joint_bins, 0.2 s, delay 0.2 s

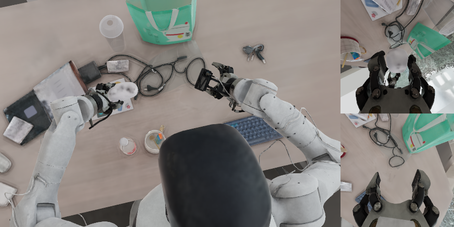R joints -66 -39 69 -126 -51 -16 67, 444 -185 245, 62 35 -70, 74 -56 37, 90. L joints -128 45 123 -102 -112 55 36, 481 159 211, 39 -52 -76, 90 2 44, 56. Camera 101 50 1332, 23 -6 -97, -25 -97 0

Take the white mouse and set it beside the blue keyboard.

151 102 101 139 108 119 137 192 103 150 154 158 175 126 78 85
